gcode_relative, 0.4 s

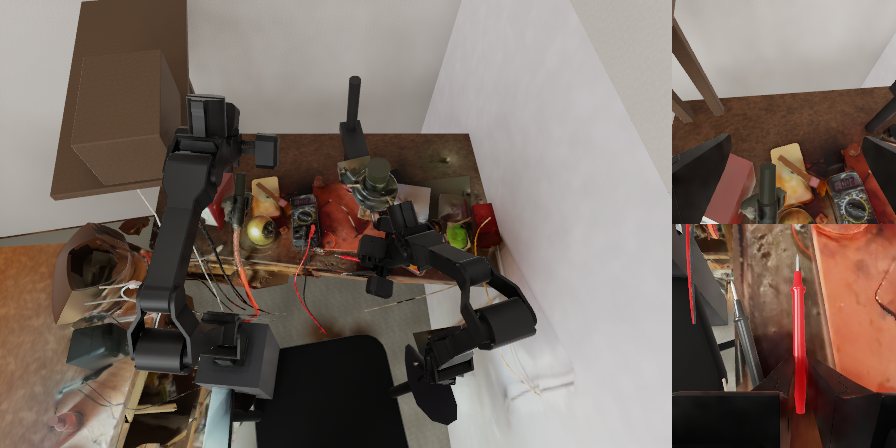R 242 -65 15, 18 47 -86, 98 -11 15, 5. L 358 227 299, 78 -1 -63, -1 -100 0, 86. Camera -158 6 949, 47 2 -88, 8 -100 2

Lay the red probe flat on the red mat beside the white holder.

T1 G91 G1 X-4.1 Y-3.0 Z37.3 A-0.2 B-0.5 C-3.8 S0.0
T2 G91 G1 X0.0 Y0.0 Z0.0 A0.0 B0.0 C0.0 S86.0
